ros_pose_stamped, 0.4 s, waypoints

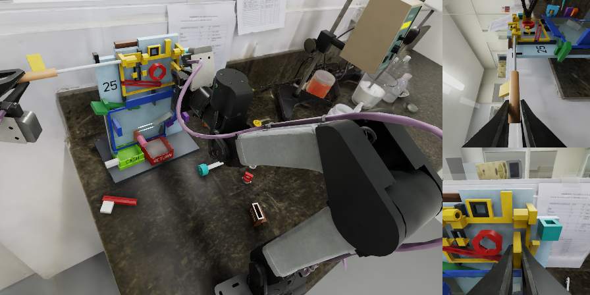R 435 -172 266, 98 20 -1, 20 -98 0, 9. L 390 111 310, 67 -74 -1, -1 0 -100, 13. Camera -34 6 597, 54 -41 -74, -41 -89 20
right_pose: {position: {x: 0.4349, y: -0.1724, z: 0.2657}, orientation: {x: -0.707, y: -0.073, z: -0.700, w: 0.073}}
right_gripper: {position: 0.0089}
left_pose: {position: {x: 0.3905, y: 0.1106, z: 0.3095}, orientation: {x: -0.257, y: 0.662, z: -0.657, w: 0.252}}
left_gripper: {position: 0.0128}

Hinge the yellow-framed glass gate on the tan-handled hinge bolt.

right_gripper: {position: 0.0000}
left_pose: {position: {x: 0.3943, y: 0.0953, z: 0.3096}, orientation: {x: -0.251, y: 0.663, z: -0.661, w: 0.247}}
left_gripper: {position: 0.0000}
